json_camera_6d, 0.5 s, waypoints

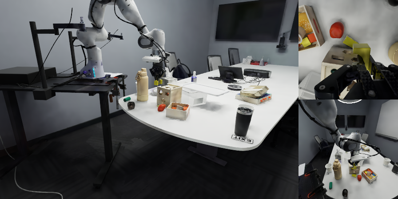R 58 -132 1290, -1 95 32, -78 -21 59, 14. Camera 490, 0 -95 -32
{"arm": {"position": [0.058, -0.132, 1.290], "rotation": [-0.620, 0.242, -0.746, -0.784, -0.206, 0.585], "gripper": 0.014}}

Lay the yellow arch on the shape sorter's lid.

{"arm": {"position": [0.114, -0.160, 1.326], "rotation": [-0.632, 0.251, -0.733, -0.775, -0.208, 0.597], "gripper": 0.000}}
